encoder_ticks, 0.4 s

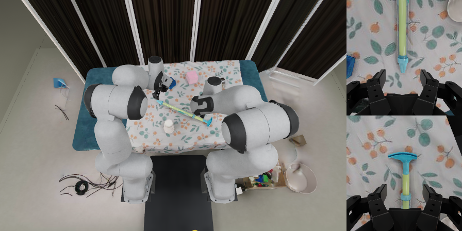R joints -2 -8 13 -158 5 151 79, 380 -176 121, 0 1 -100, -89 45 0, 61. L joints -8 13 -6 -130 2 142 56, 522 120 125, 0 0 -100, -89 45 0, 59. Camera -189 17 1173, 46 1 -89, 0 -100 -1
2030,1958,2201,245,2101,3761,2950,61,1961,2198,1976,574,2073,3669,2690,59

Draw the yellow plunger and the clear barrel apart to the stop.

2024,1997,2204,245,2082,3801,2965,61,1959,2234,1978,579,2083,3701,2680,59
